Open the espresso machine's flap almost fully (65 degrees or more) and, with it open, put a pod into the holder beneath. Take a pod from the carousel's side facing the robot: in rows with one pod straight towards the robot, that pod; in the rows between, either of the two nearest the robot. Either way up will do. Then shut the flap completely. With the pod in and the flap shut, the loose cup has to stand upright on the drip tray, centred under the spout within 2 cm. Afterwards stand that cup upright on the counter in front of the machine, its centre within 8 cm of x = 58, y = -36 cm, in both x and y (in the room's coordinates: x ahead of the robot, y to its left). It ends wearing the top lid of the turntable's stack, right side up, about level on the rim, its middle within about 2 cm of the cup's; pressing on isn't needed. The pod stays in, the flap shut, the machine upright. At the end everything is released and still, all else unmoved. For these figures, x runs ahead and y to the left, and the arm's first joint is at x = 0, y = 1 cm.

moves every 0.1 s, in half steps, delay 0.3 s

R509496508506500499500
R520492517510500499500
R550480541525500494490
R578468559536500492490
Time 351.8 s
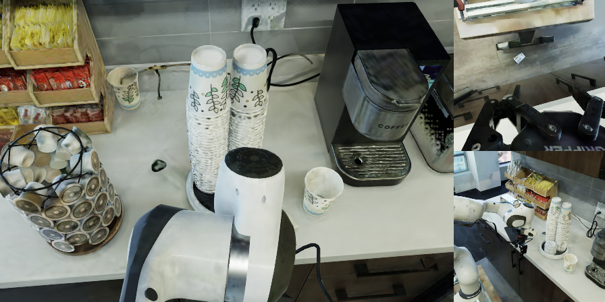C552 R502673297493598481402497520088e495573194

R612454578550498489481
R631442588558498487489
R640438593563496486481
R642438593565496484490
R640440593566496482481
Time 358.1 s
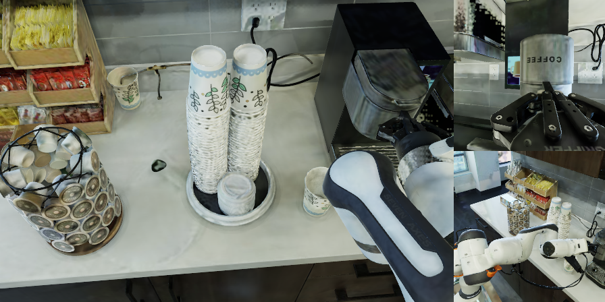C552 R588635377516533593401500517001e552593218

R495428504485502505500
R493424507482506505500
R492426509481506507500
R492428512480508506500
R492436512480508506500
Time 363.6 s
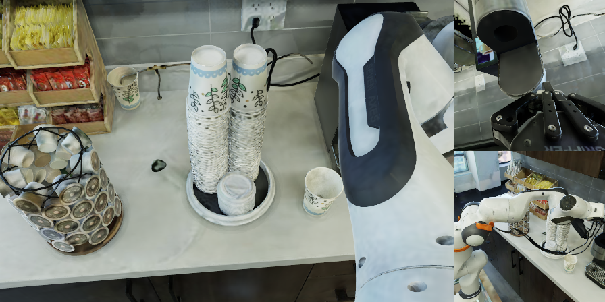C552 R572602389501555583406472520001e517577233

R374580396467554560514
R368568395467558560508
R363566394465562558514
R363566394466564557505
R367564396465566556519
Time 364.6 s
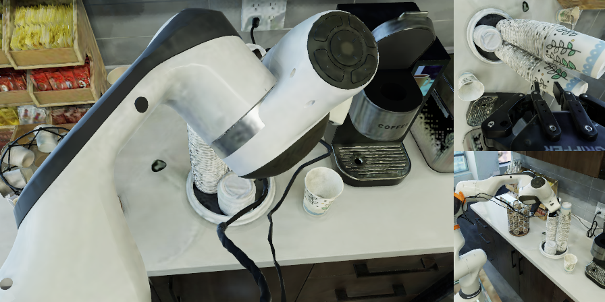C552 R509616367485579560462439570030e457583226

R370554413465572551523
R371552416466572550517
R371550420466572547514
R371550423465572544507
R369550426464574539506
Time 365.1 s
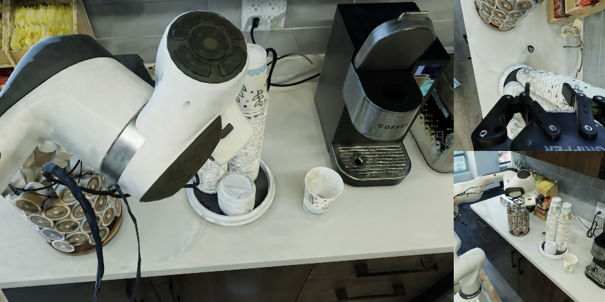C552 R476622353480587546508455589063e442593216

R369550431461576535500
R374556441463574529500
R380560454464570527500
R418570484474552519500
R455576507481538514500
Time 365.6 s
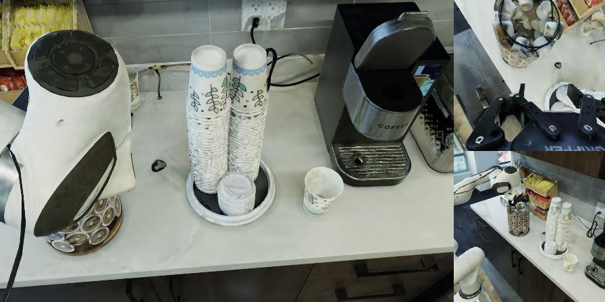C552 R444627338475591533550483585074e434601206

R491572522491524511500
R511564531494518510500
R524550534499516509500
R531540534499516509500
R533532530502514508500
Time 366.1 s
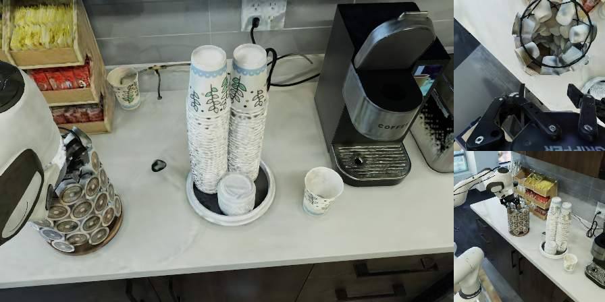C552 R425636332476594526567497574074e430608202

R533528526502514508500
R534524524502514508500
R535524523501514506500
R537524524501514506500
R537524524501514506500
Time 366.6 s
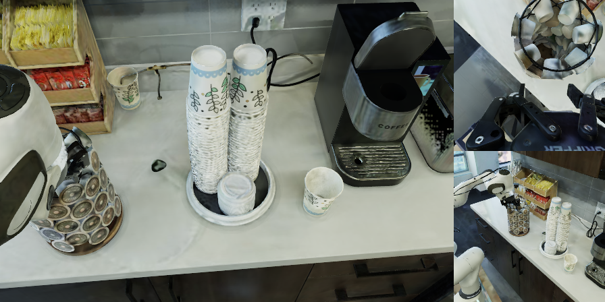C552 R424639334475594525568498573074e429608203

R537524524501514506500
R537524524501514506500
R537524524501514506500
R532524520501512506500
R522518514502508504500
R511510505
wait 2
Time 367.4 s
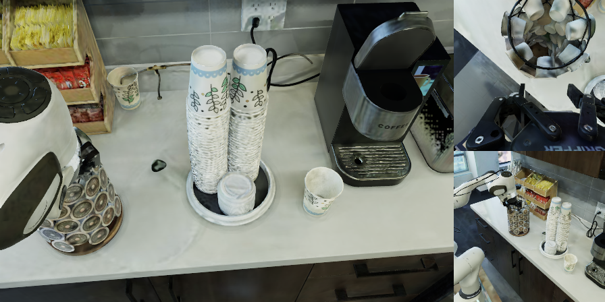C552 R428641336474593526572500570074e428609204

hold
hold
hold
hold
hold
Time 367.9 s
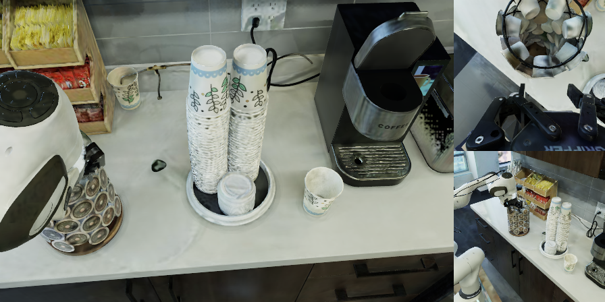C552 R428642337475593527573500569074e428610205

R499498497
R499498497
hold
hold
hold
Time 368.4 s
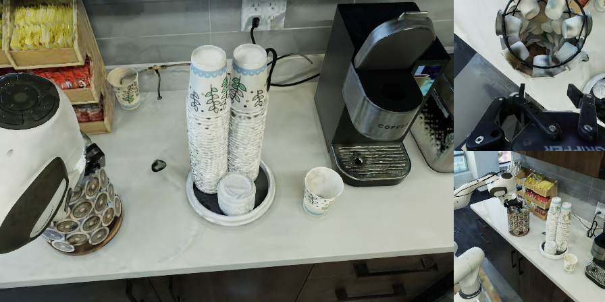C552 R428642337475593528573500569074e427610204

R498502499
R496506502
R493516507
R490528512
R488540516
R488546516
R488546516
R490542515
R493536515
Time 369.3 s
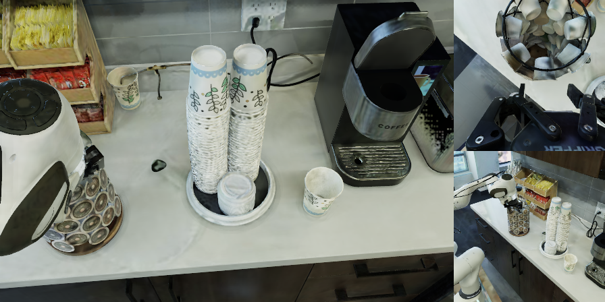C552 R427645338474592528573500569074e427611204

R496530514
R498524511
R500518512
R501512510
R502510508
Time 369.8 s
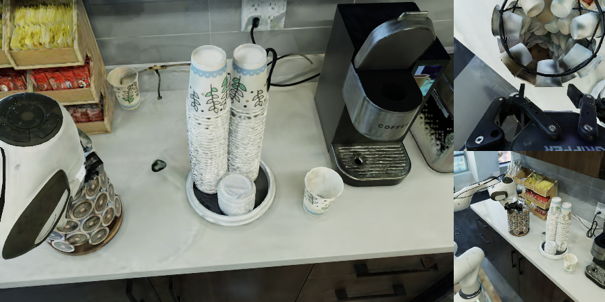C552 R425651339474592528573500569074e426612204

R502508508
R502508508
R502508508
R502508508
R502508508
R502508508
R502506508
R501502506
R500498504
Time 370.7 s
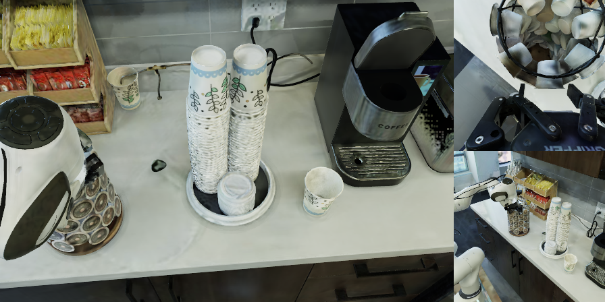C552 R425652339474592528573500569074e426613205

R498496503
R496496502
R496496502
R497496501
R497496501
R497496501
R497496501
R497496501
R497496501
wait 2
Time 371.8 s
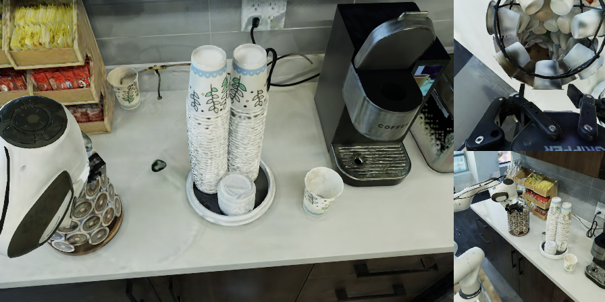C552 R425653340474593528572500569074e426613205

hold
hold
hold
R501500498497500501460
R501500498497500501460
R499500497497500501460
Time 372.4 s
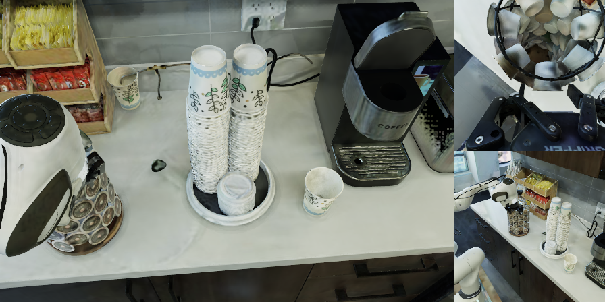C552 R425653340474593528572499569074e426613206

R499502497497500501460
R499502494497500501460
R499502494497500501460
R499502494497500501460
R499502494497500501460
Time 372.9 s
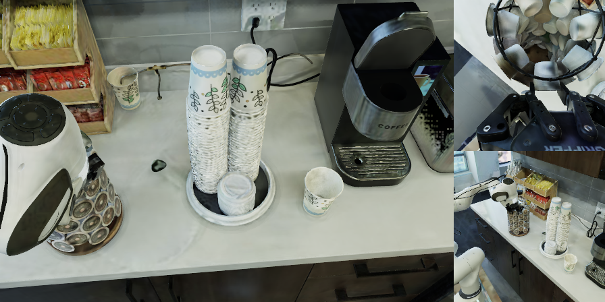C552 R425653341474593528572499569044e426613206

R499502494
R499502494
R499502494
R498502496
R502502494
R504500490
R511500483
R518498476
R529498466
R537496457
R550482447501498498490
R557468439
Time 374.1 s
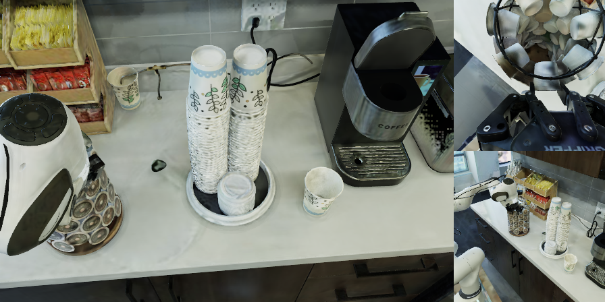C552 R425652340474593527572500569044e426613205

R596458461516476494490
R626452488529460488490
R657450517540444482490
R673458534544436478490
R678468544543434473490
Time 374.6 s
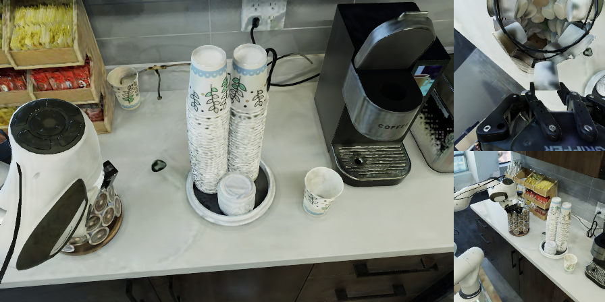C552 R435649334475593528570498572044e428611202

R679472550542432467490
R676470550539434461490
R672468550540436456490
R669466551538438451490
R668466550538438448490
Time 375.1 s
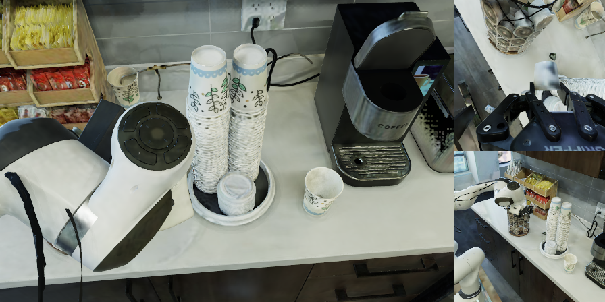C552 R466640341477587543536467587044e431605207

R665466550539440446490
R664466552537442445490
R663462554538442444490
R662460558540442445490
R662456562542440446490
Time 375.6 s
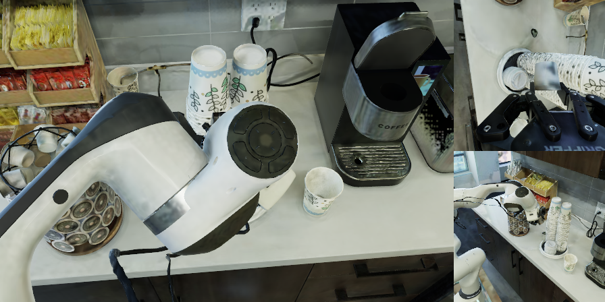C552 R498635351485581556490442581044e439595217

R662456565542442446490
R663456568540442445490
R661458571541444443490
R660458573539446439490
R660458576538448436490
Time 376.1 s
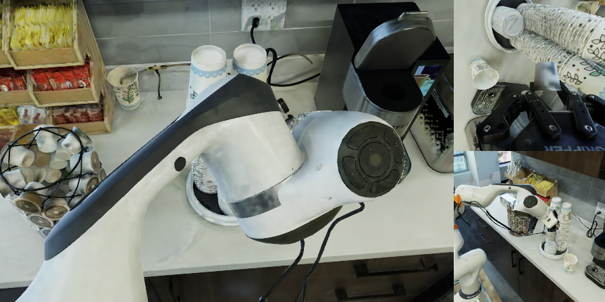C552 R528628358492572569445439557044e453585225

R659458575536454433490
R656456575535458430490
R652458578534462427490
R648462580531464425490
R626478592525470438490
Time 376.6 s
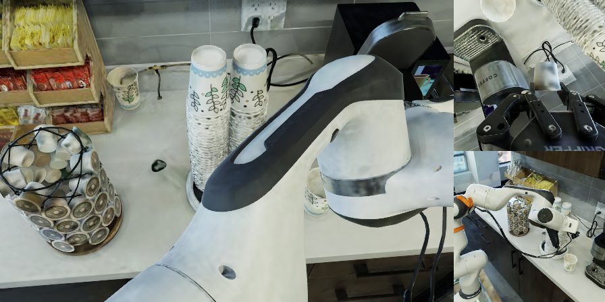C552 R559622368494560580412459524044e478576232

R603490606521476452490
R570502611518482471490
R542514612514486485490
R519524600509490494490
R507522585507494497490
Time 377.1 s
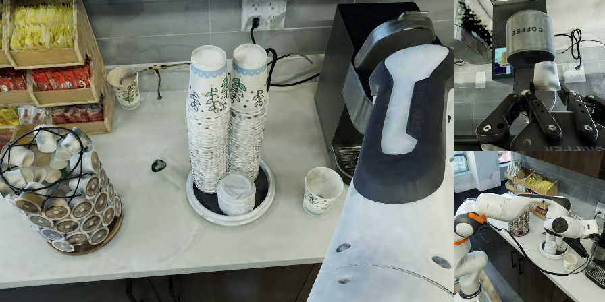C552 R584618379503550586400495506044e511575232

R499512566505496496490
R494502551
R492496535
R491496525
R490496520
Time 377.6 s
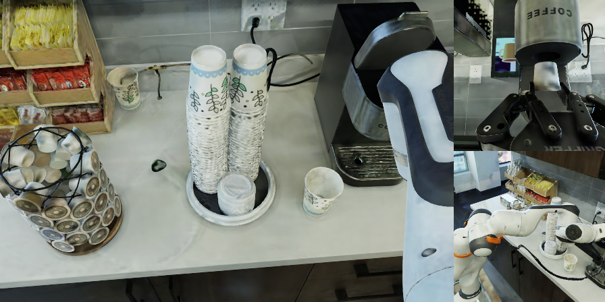C552 R590622392500546589400498501044e532583236

R489498517
R488498516
R487498517
R487500517
R487500517
R488500516
R488500516
R488500516
R488500516
R488500516
R489500514
R492498509
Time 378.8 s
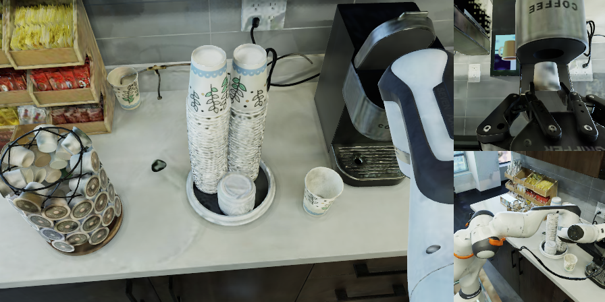C552 R590622394500546589400498501044e534584237

R497498505
hold
R504500498
R504500498
hold
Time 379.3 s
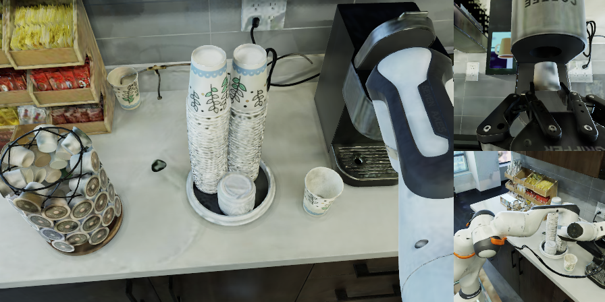C552 R588622396501546589400500501044e534584239

hold
R501504498
R501508498
R500518500
R499526502
R497528501
R496526500
R494518498
R493512496
R492508495
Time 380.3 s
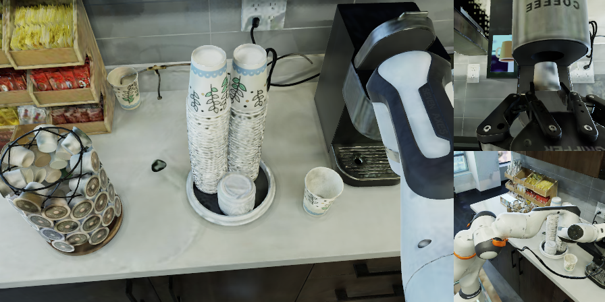C552 R589624396501545589400499502044e535585239

R493506493
R493506493
R493508493
R493508493
R493508493
R493508493
R493508493
R494506494
R497504493
R500502493
R502500494
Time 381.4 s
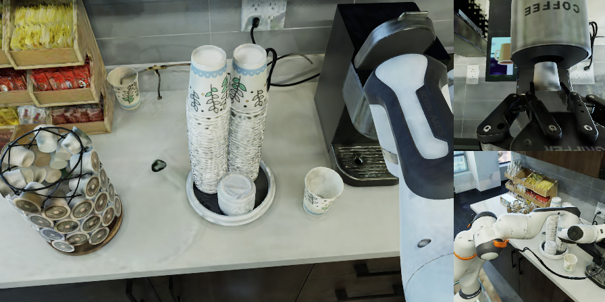C552 R588626397501545589400499501044e536586239

R502500494
R502500494
R502500494
R502500494
R502500494
R500500496
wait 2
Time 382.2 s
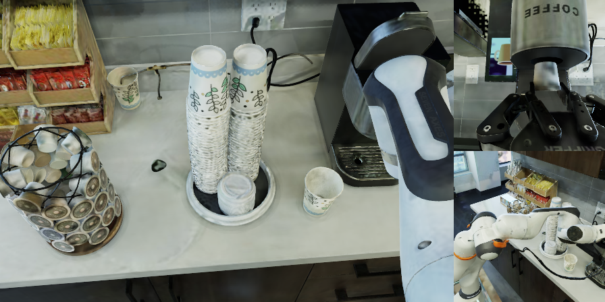C552 R588626396501545589400500501044e536586239

hold
R498504499
R498508499
R498518499
R500526500
R500532500
R501536503
